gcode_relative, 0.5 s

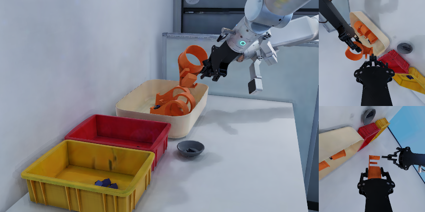R 535 -178 210, 63 76 -18, -53 59 61, 48. L 504 -92 218, 55 -47 -69, -29 67 -69, 8. Camera 339 814 453, 30 -89 -35, -95 -32 0

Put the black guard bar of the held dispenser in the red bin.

T1 G91 G1 X-1.2 Y0.4 Z0.3 A0.0 B0.0 C0.0 S4.2
T2 G91 G1 X-5.0 Y2.6 Z4.7 A0.0 B0.0 C-0.3 S0.0
